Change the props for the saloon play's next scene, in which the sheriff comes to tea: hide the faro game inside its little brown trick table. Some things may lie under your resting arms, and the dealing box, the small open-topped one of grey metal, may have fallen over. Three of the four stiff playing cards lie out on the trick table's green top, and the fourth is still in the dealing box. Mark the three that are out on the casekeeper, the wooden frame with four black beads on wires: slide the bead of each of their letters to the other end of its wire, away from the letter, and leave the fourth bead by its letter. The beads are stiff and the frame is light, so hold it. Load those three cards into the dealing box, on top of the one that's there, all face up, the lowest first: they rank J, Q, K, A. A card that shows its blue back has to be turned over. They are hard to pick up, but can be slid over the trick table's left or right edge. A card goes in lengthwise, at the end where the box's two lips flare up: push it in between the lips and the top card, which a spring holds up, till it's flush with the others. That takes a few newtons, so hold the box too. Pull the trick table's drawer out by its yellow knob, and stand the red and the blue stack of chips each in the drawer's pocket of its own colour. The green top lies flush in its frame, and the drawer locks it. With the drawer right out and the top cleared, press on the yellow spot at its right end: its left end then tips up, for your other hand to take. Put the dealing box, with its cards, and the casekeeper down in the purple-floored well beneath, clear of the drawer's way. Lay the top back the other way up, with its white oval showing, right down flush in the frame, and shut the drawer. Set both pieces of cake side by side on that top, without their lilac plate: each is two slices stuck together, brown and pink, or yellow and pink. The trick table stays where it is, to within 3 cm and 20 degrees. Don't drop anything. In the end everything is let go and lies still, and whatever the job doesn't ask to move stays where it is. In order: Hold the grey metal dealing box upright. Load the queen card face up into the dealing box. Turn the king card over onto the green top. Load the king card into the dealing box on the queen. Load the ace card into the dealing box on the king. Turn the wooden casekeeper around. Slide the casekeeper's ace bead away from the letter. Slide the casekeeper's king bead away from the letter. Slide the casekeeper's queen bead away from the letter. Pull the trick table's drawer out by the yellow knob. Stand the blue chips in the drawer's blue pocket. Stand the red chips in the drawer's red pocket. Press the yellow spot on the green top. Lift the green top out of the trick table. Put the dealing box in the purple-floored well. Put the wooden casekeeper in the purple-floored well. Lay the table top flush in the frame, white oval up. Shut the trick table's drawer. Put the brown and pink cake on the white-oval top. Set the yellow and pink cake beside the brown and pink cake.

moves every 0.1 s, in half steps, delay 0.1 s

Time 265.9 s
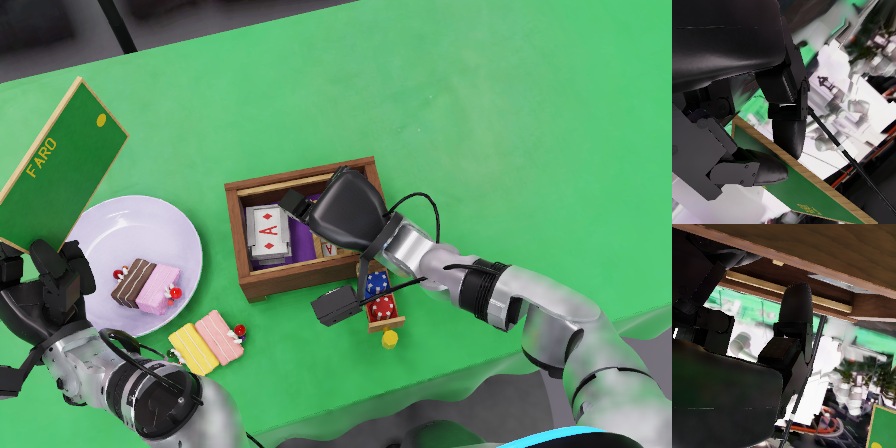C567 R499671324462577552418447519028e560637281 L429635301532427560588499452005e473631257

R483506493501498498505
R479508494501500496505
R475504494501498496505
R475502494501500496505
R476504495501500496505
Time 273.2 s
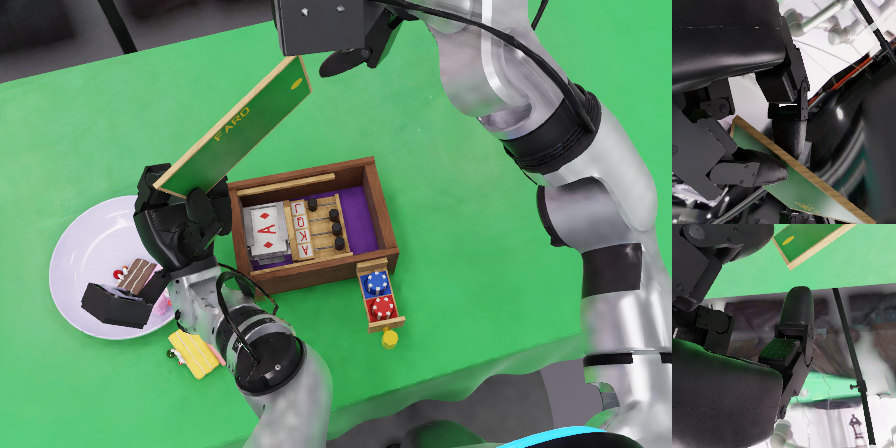C567 R501591325463593498432474568037e555594295 L470625312554417517563526427005e494628265

R500500500500500500505
R500500500500500500505
R500500500500500500505
R500500500500500500505
R500500500500500500505
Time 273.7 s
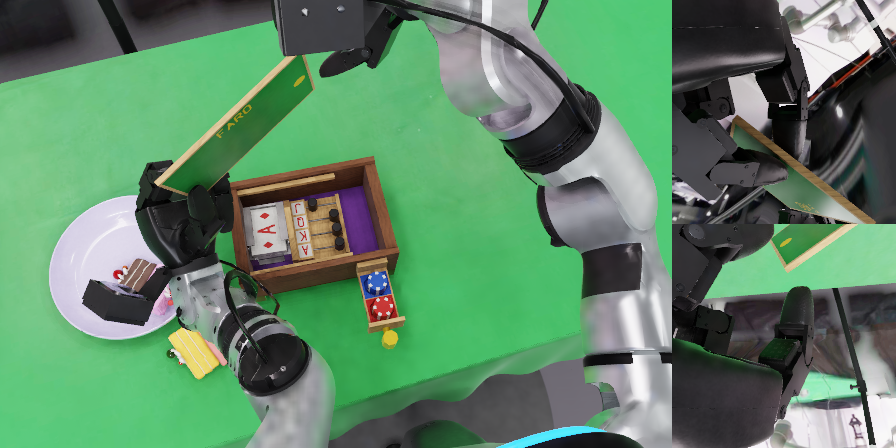C567 R501591325463593498432474568037e555594295 L471624312554417517563526427005e495628265

R500500500500500500505
R496510507498500501505
R494520513494498505505
R494518513495500503505
R496518507
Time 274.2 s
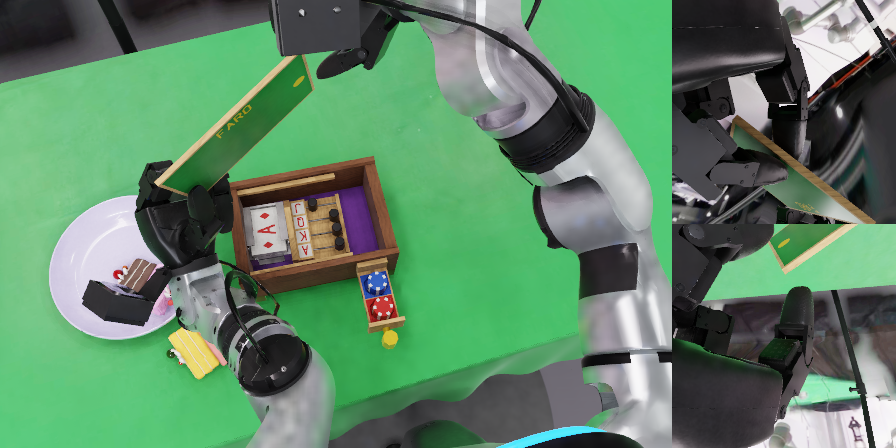C567 R500593326463593496431475568037e554595295 L471624312554417517563526427005e495628265

R493516502
R494518500
R494512498
R494512500
R494514500
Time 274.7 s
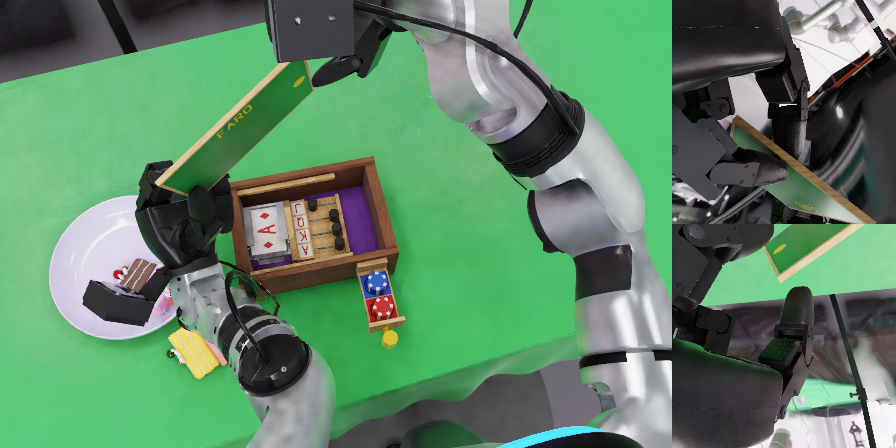C567 R499596327462592495432476569037e554597295 L471624312554417517563526427005e495628265

R494518500
R494518500
R496512501
R498506501
R499504502502500501460
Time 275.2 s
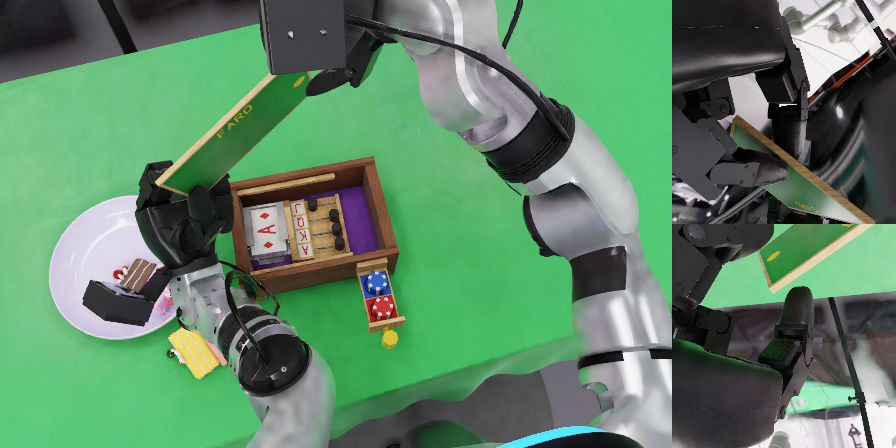C567 R498599326462592494431476569037e554599295 L471624312554417517563526427005e495628265

R501504502502500501460
R502502501502500501475
R500500500502500501492
hold
hold
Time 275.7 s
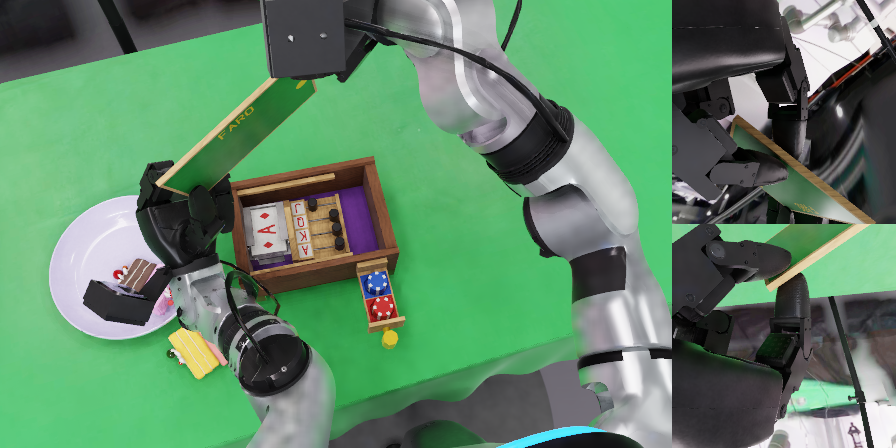C567 R498599327462592495431475568004e554599295 L471624312554417516563526427005e495628265

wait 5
L500500500500500500540
L498500499501500498540
L501500498502502501529
L501500498502502501520
L501500498502500501513
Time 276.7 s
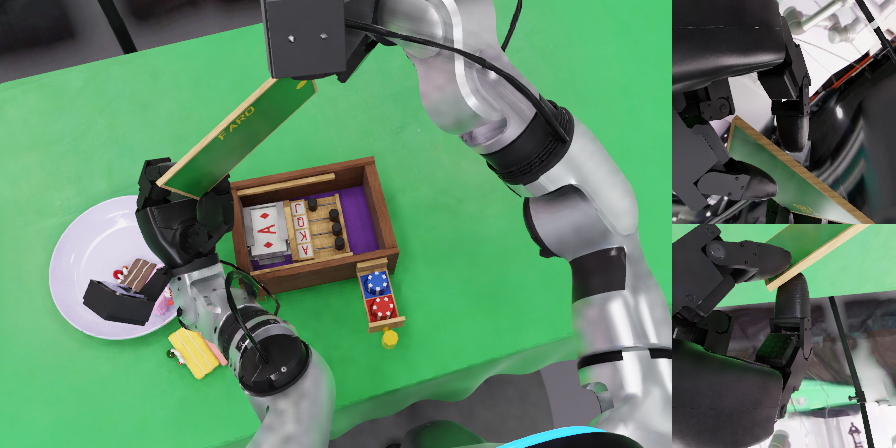C567 R498599327462592495431475568004e554599295 L471624312553417517563526427027e495628265

L500500500500500500510
L498500499500500500508
L498500499500500500506
L500500500500500500506
L500500500500500500505
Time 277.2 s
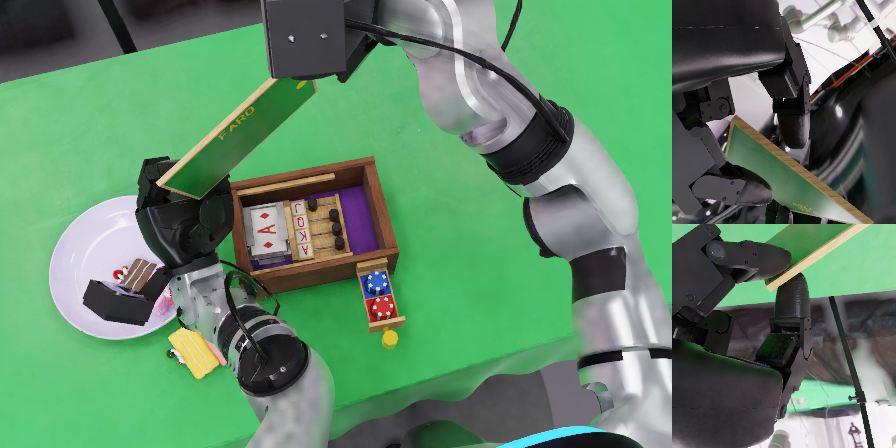C567 R498599327462592495431475568004e554599295 L471624312554417516563526427033e494628264

L500500500500500500505
L500500500500500500505
L500500500500500500505
L500500500500500500505
L500500500500500500505
L484514491500500500505
L467530484500500500505
L461528463500502500505
L466514446502504501505
L471506450502500501505
L468502447
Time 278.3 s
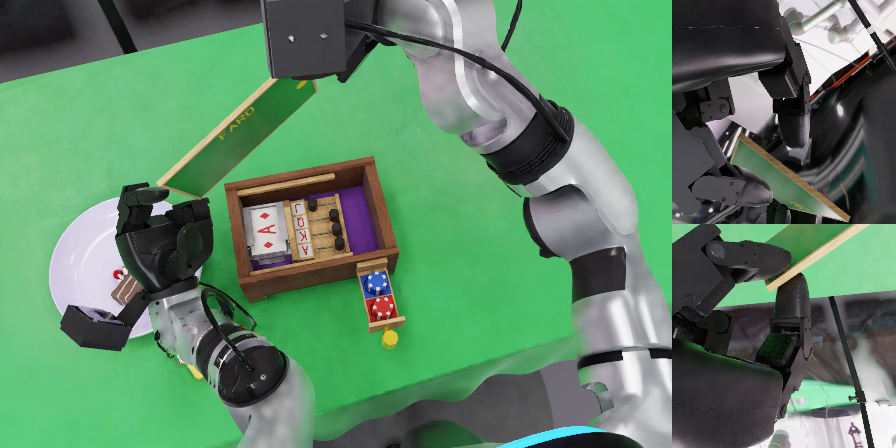C567 R498599327462592495431475568004e554600295 L464629305554418516562527426034e490631263

L469502443
R516522496510504507500 L477500458
R530544490520508516500 L489502480e507512492
R539558482529510523500 L497500495e505512489
R538552478534510527500 L498498499
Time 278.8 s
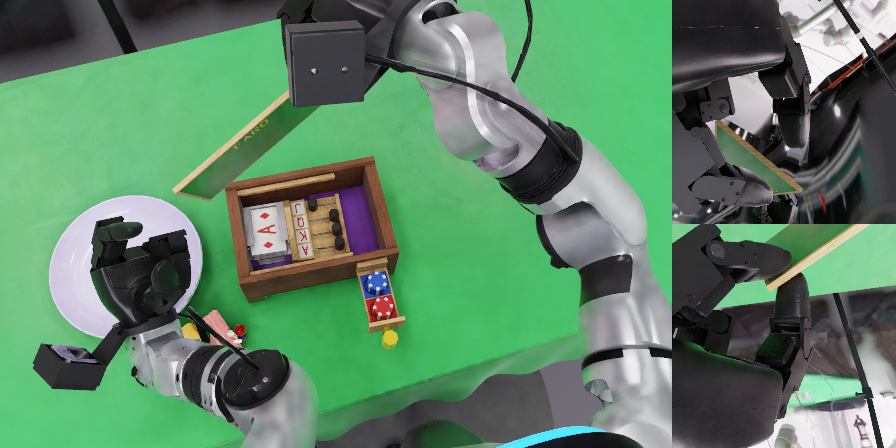C567 R501606326457590501435469570004e560607295 L459630297554417516562526426034e491632262

R524526482528506519500 L498494501
R527524485528508519500
R535536488531510522500
R530536490522508517500
R527528487528508519500
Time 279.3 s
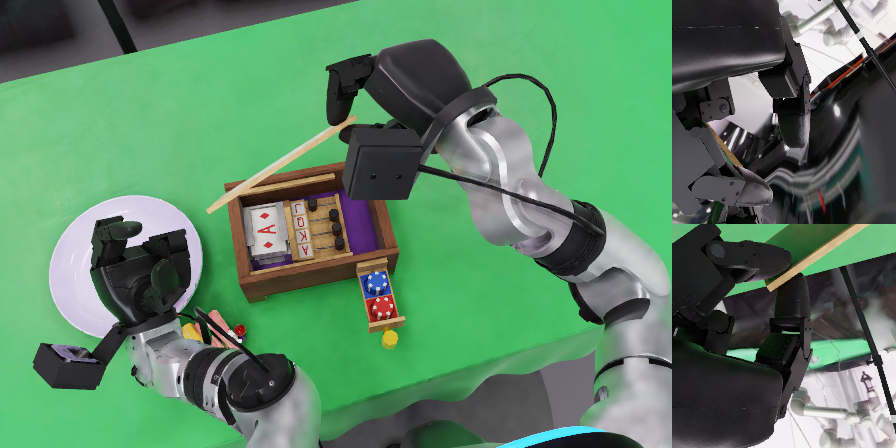C567 R509619323446581521447448567004e571624288 L459629297554417516563527427034e491633261

R533536489533510522500
R529536488525508516500 Le505512491
R527530487528506519500 Le505512491
R531540486531508522500
R527540487523506515500 L502496501
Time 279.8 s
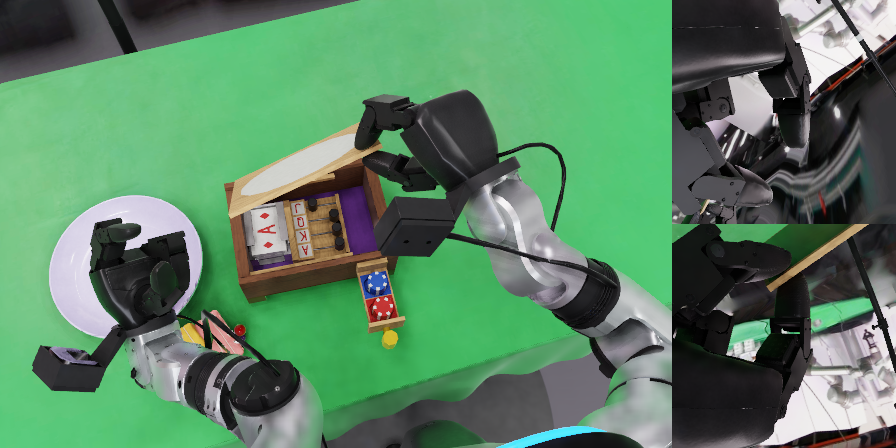C567 R515628321438568539461429559004e578634277 L459629297554417516563526427034e492634260

R527536487526506518500
R531544486527508521500
R527546487518506516500
R522536488521504515500
R521536485521504515500
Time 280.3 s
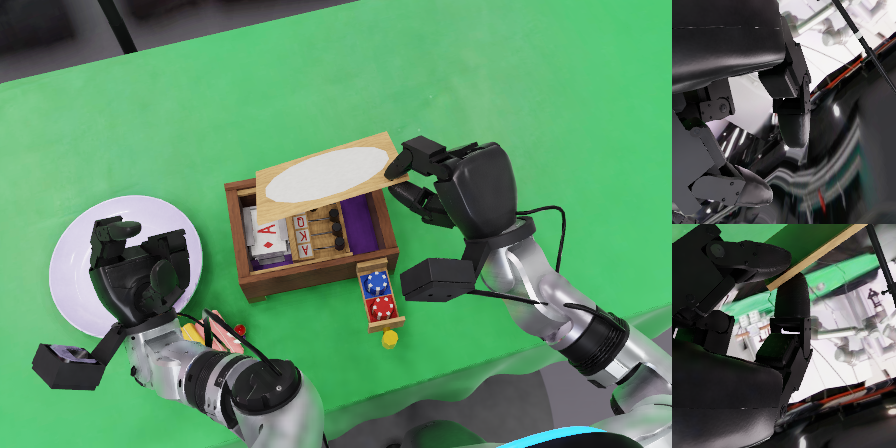C567 R522637320433551555474415547004e583640264 L459629297554417516563527427034e492634260

R524546484517504513500
R517538486511502512500
R508534486506500508500 Le502510492
R504532487503500505500 Le503510490
R502530486
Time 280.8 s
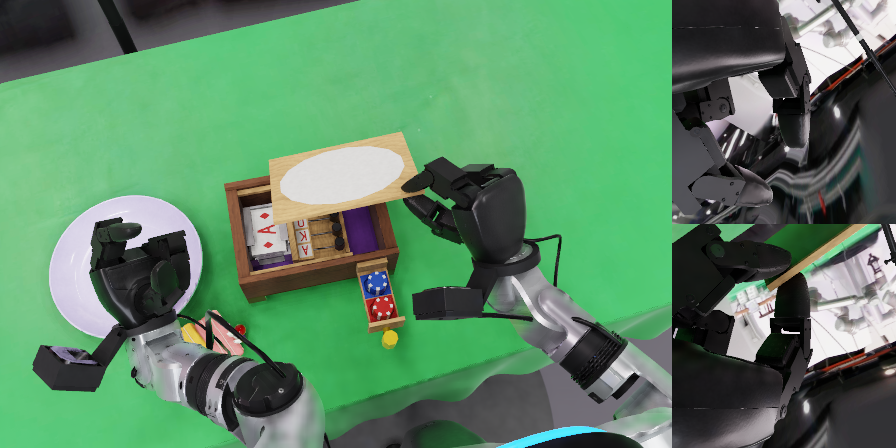C567 R526643319432537564484408536004e583642260 L459629297553417516563526427034e492635259

R502530486499498502500 L499496502
R502530486499498504500
R502530488
R502528488499498504500
R500522487
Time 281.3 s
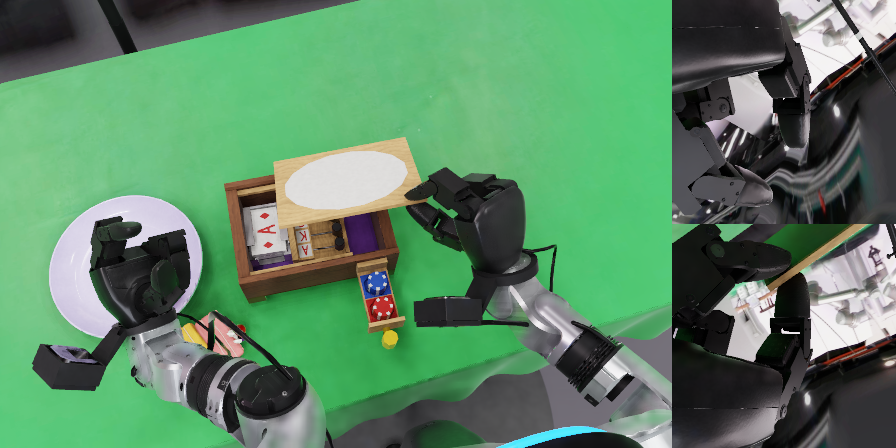C567 R527647319432534566486407534004e582643260 L459629297554417516563527427034e492636259

R498516487
R495512488
R495510488
R497510489
R497510489
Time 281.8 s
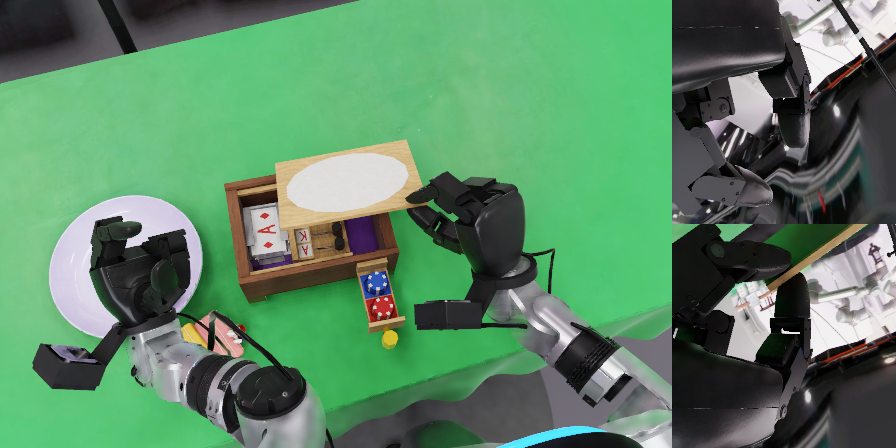C567 R528648319432533566487407533004e582643260 L459629297554417516563527427034e492636259

R497506491
R498504493
R499502496
hold
hold
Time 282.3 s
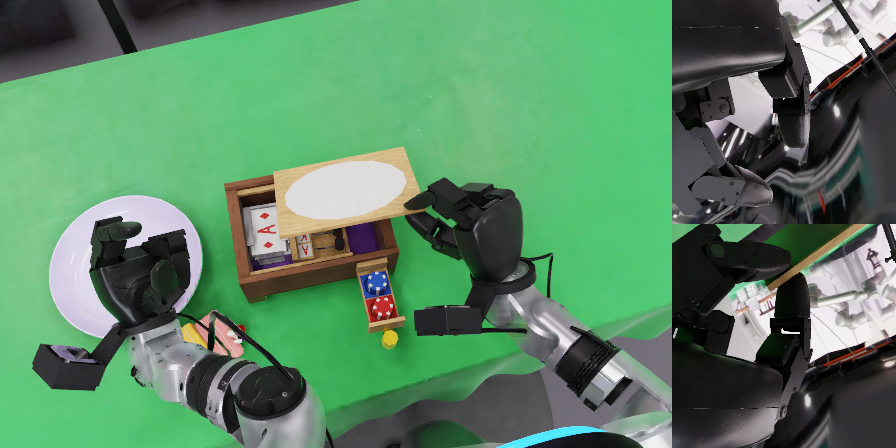C567 R527650317431534565487407534004e582643259 L459629297554417516563527427034e492636259

hold
L498500499498500501500e498500499
L490498499496498507500e492502498
L478494496489494516500e485506493
L468488495484490525500e476510489
L464482494480486532500e471512485
L459476492478484539500e464512481
L457472491474482546500e459514475
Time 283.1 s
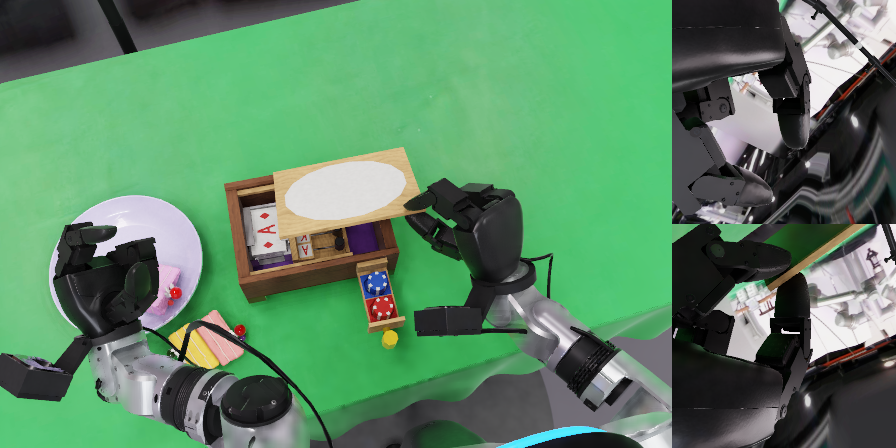C567 R527650317431534564487407534004e582643259 L453627295564429529564529428034e487638256

L461468492472482552500e455514470
L468466495470482558500e454512465
L478464498469484562500e451510460
L487466500467486563500e451508456
L501472504466488565500e452506450
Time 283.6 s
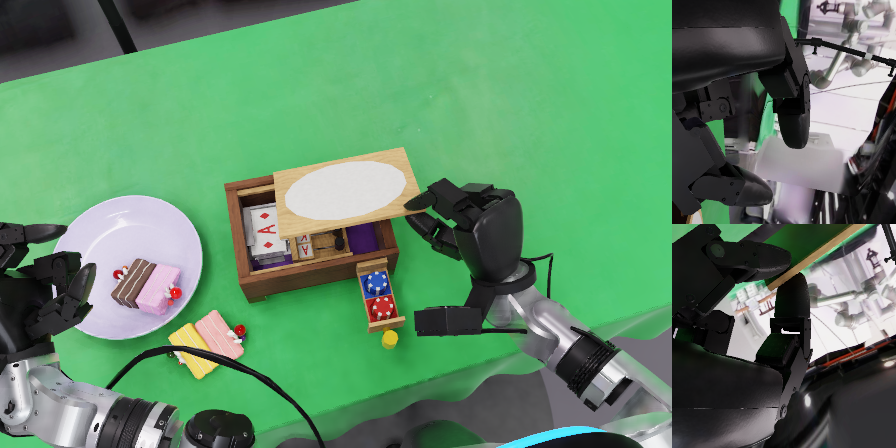C567 R527650317431534564487407534004e582643259 L444622293580471552559537429034e476640248

L516482509466492565500e455502449
L528494512468498566500e457498448
L538508513468504564500e460494446
L545524509468506559500e462490447
L553536505469510553500e466488446
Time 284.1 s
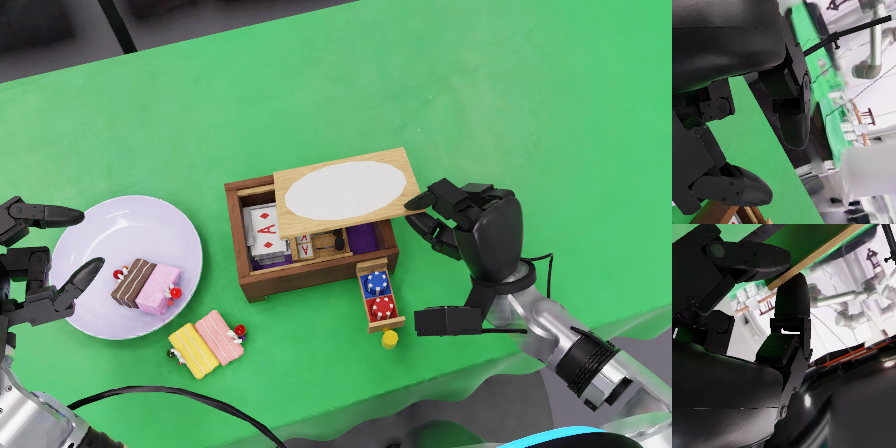C567 R527650317431534564487407534004e582643259 L448621296580529552539540418034e466640236

L552546499471512548500e471486450
L550552494473514542500e474482455
L548554487475514534500e477482458
L541552483479514527500e480482463
L535546479483512522500e484484468
